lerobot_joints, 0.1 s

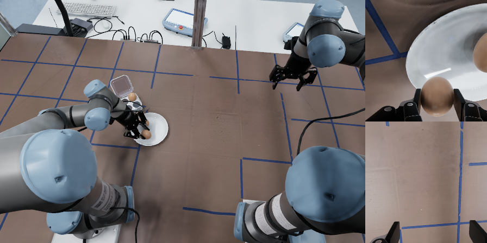R joints 80 -86 91 -90 -95 -8, 515 -354 285, -11 -5 -99, -4 -100 6, 88. L joints -75 -91 -134 -62 63 -55, 367 211 65, -13 -51 -85, 97 -26 0, 43. Camera -18 12 933, 47 3 -88, 9 -100 1
{"right_j1.pos": 79.8, "right_j2.pos": -85.6, "right_j3.pos": 90.6, "right_j4.pos": -90.3, "right_j5.pos": -94.6, "right_j6.pos": -7.6, "right_grip.pos": 100, "left_j1.pos": -74.6, "left_j2.pos": -91.3, "left_j3.pos": -133.9, "left_j4.pos": -61.8, "left_j5.pos": 63.2, "left_j6.pos": -55.3, "left_grip.pos": 49}

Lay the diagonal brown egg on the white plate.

{"right_j1.pos": 79.8, "right_j2.pos": -85.6, "right_j3.pos": 90.6, "right_j4.pos": -90.3, "right_j5.pos": -94.6, "right_j6.pos": -7.6, "right_grip.pos": 100, "left_j1.pos": -74.8, "left_j2.pos": -92.2, "left_j3.pos": -134.2, "left_j4.pos": -60.6, "left_j5.pos": 63.2, "left_j6.pos": -55.4, "left_grip.pos": 30}
